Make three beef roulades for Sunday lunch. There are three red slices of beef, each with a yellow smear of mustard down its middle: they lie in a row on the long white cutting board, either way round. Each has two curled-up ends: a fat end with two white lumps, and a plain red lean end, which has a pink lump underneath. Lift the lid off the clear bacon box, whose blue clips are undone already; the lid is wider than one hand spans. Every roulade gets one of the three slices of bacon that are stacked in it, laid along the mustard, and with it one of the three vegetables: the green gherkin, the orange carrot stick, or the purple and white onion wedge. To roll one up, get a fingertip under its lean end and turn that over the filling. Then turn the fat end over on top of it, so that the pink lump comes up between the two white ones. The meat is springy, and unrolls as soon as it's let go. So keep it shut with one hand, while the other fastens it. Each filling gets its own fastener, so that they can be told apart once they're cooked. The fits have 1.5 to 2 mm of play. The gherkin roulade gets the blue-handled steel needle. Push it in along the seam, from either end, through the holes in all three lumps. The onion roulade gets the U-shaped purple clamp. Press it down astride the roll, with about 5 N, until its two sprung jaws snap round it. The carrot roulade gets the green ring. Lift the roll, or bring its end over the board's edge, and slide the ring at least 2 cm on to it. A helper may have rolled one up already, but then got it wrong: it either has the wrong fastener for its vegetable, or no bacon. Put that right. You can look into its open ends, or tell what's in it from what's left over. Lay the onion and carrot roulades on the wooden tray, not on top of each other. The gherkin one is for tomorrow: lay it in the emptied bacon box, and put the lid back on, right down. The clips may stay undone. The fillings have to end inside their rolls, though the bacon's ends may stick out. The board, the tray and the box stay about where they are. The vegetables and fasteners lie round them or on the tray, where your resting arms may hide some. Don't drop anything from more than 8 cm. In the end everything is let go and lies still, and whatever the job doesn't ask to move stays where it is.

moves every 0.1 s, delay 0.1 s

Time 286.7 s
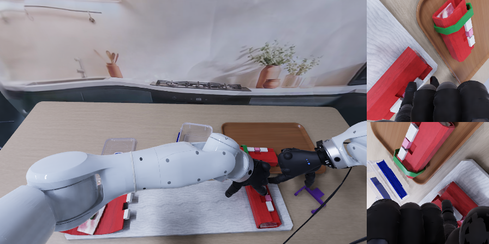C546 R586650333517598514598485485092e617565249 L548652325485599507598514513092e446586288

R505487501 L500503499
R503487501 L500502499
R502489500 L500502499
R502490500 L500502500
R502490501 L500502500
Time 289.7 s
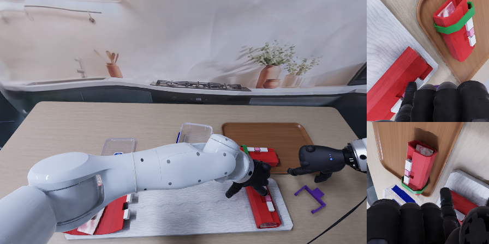C546 R601647331507600500587494452053e620562243 L549653325486599507598513513092e446586288

R525514492493518504500
R524514492493518504500
R524514492494518505500
R523513492494517505500
R520511493494514503500
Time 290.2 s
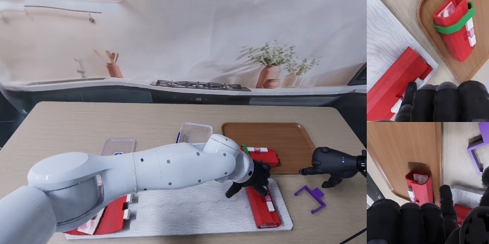C546 R612653328495599489568496427051e620563242 L549653325486599507598513513092e446586288

R516509495496511502500
R509505497498506502500
R507505496498505501500
R506505497498506502500
R507506496497506502500
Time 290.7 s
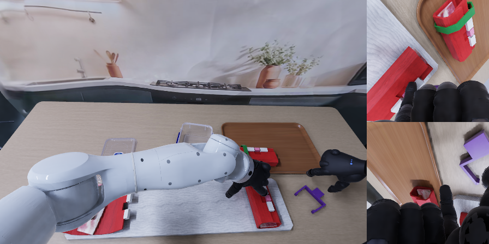C546 R617655327490599486559495419051e620564241 L549653325486599507598513513092e446586288

R508505496497506501500
R506505498498505501500
R506505497498505502500
R505504498498504501500
R502503498
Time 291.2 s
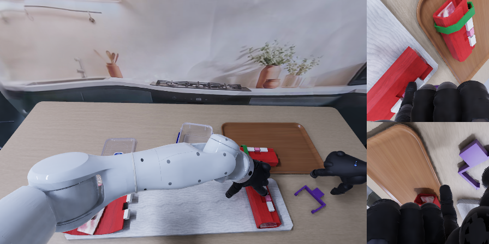C546 R621657326486598484551493414051e620564241 L549653325486599507598513513092e446586288

hold
hold
hold
R498510498
R497519496
R497516496
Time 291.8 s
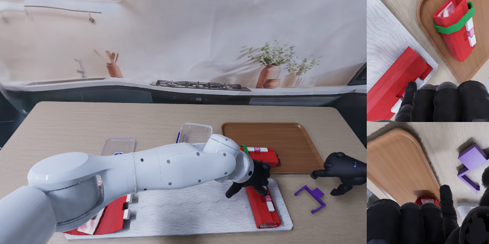C546 R620660326486598484550493414051e620566241 L549653325486599507598513513092e446586288

R498515495
R499514497
R499516496
R499512497
R500510498
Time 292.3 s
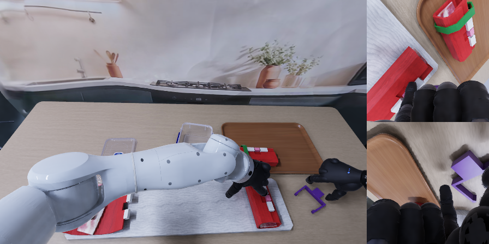C546 R620666324486598484550493414051e618569243 L549653325486599507598513513092e446586288

R500509498
R500510498
R499510498
R499509498
R500506498
